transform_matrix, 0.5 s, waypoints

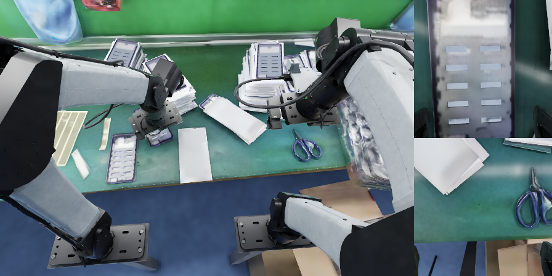R 209 -242 164, 29 1 -96, 5 -100 0, 98. L 308 92 34, 33 9 -94, 42 -91 6, 84. Camera -91 -5 562, 55 -8 -83, -8 -100 4
right matrix: 0.957 0.046 0.288 0.209 0.044 -0.999 0.011 -0.242 0.288 0.002 -0.958 0.164; gripper: 0.098
left matrix: 0.845 0.417 0.335 0.308 0.411 -0.907 0.093 0.092 0.342 0.058 -0.938 0.034; gripper: 0.084

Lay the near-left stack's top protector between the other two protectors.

right matrix: 0.957 0.046 0.287 0.209 0.045 -0.999 0.012 -0.242 0.287 0.001 -0.958 0.164
left matrix: 0.866 0.414 0.280 0.301 0.396 -0.910 0.122 0.093 0.305 0.005 -0.952 0.014
